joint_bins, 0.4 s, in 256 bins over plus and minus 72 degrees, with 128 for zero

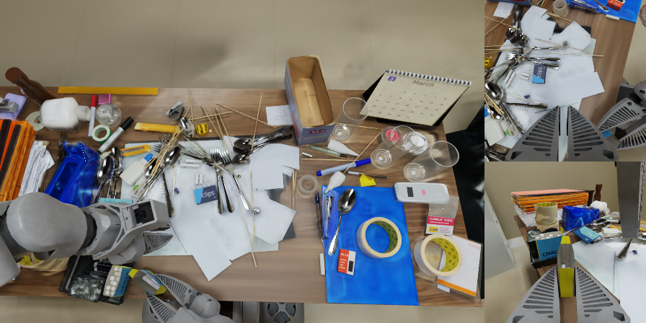R joints -95 -36 -36 -128 14 -33 15, 381 125 48, 44 77 -47, 86 -50 0, 30. L joints 2 52 87 -114 -60 71 -25, 491 100 121, 12 -26 -96, -94 -35 -2, 13. Camera 404 -78 812, 34 2 -94, 3 -100 -1

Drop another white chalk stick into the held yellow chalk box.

128 128 128 128 128 128 128 60 127 116 140 153 43 85 217 31
